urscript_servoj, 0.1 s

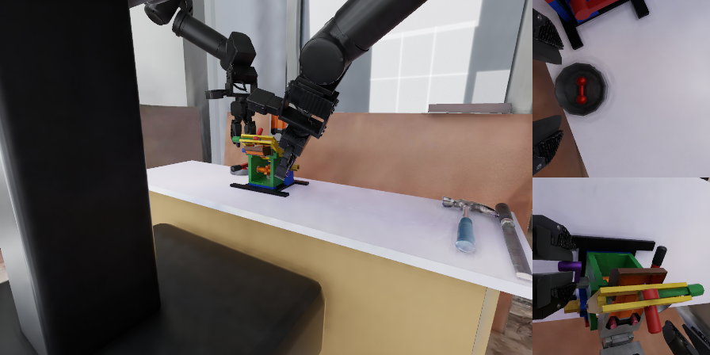R joints -18 -55 85 -112 13 26 -6, 249 -90 69, 45 51 -73, 84 3 54, 14. L joints -66 31 -99 -72 -63 -52 -40, 389 164 91, 0 0 -100, 37 93 0, 65. Camera -368 -459 231, 80 55 -25, 57 -82 0
servoj([-0.3201, -0.9547, 1.4899, -1.9523, 0.2284, 0.4611, -0.0981]) # right
rq_move(211) # right
servoj([-1.1605, 0.5469, -1.7289, -1.2649, -1.0910, -0.9017, -0.7009]) # left
rq_move(53) # left

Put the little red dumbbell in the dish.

servoj([-0.3927, -0.9726, 1.4429, -2.0078, 0.1233, 0.4880, 0.0753]) # right
rq_move(218) # right
rq_move(51) # left
